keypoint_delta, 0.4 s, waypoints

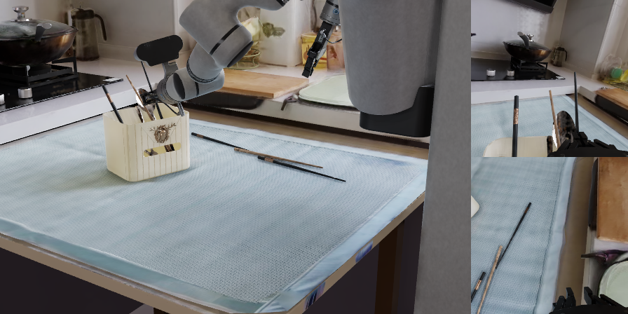R 183 339 1686, -35 93 13, 37 1 93, 19. L -186 356 1487, -34 31 89, 90 -17 41, 4. Camera 511, 0 32 95, 100 1 0

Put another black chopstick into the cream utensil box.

R500500500498500495501500504 L505510496496501497504500501
